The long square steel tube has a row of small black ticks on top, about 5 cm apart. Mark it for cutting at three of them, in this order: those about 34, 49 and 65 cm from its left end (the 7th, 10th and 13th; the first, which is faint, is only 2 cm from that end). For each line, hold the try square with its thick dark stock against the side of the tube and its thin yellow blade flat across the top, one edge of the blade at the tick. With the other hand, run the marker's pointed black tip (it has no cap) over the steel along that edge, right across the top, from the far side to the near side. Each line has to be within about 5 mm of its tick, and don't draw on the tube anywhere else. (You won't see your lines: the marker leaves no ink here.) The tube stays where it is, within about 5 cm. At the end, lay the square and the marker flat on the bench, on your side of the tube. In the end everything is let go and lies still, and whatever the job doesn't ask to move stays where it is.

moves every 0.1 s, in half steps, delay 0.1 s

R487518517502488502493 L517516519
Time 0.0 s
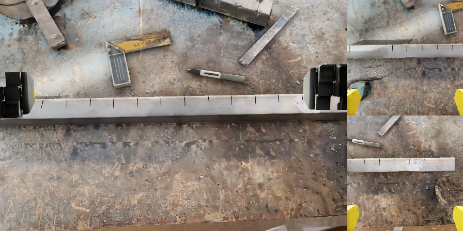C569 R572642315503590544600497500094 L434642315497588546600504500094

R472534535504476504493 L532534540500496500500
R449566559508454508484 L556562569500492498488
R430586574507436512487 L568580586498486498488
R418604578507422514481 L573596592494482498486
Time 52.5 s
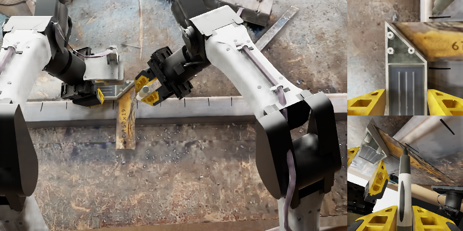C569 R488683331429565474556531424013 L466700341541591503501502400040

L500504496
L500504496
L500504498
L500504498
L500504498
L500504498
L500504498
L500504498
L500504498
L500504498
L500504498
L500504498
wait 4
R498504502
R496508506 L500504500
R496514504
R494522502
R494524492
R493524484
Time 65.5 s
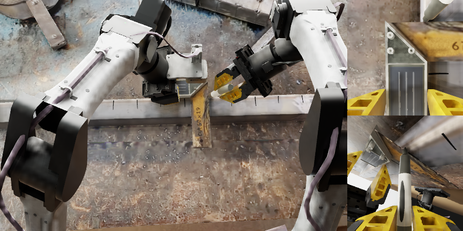C569 R527686334427565477555535424013 L507701342540591503501503400040

R498504454494498496490
R499502446492498494490
R499502440488498493490
R499504438486498491490 L502500504
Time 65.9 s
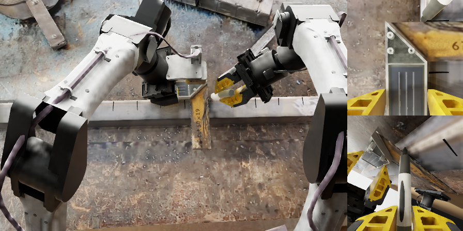C569 R527686331425564480554539426013 L506701340540592501501501400040

R501506436486498491490 L502500506
R501508434485498489490 L502500506
R501508444489496489490 L502500506
R503504450491496489490 L502500506
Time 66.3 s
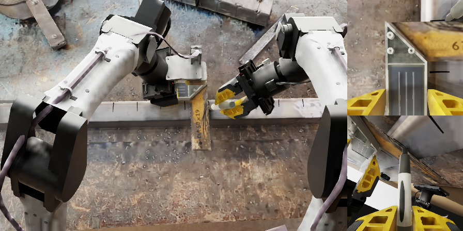C569 R527685324425562478553538424013 L506701340540592501501501400040

R502500454493496490490 L502500506
R508488458493496490490 L502500504
R514476463495496490490 L502500504
R519454475499498490490 L501482512
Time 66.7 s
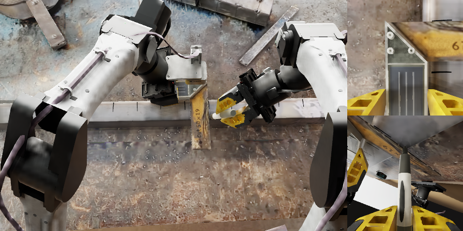C569 R528685319426562474555532423013 L506701341540592502501502400040

R519432489504498492490 L501464520
R514438503510498495490 L503466522
R510456509516498497490 L513472523502502492490
R504474502512498499490 L513484513500502492490
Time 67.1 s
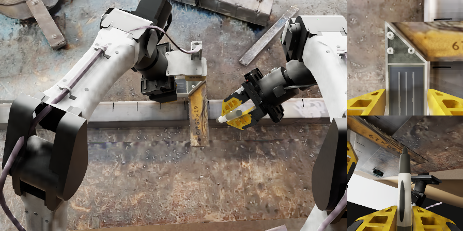C569 R530679318428563472556529422013 L505698342537593502501502400040

R504478500510498499490 L514488509498504492490
R502478500508498498490 L512486509500504492490
R502478500508498498490 L514484509500502492490
R502480500508500498490 L512486507500502492490
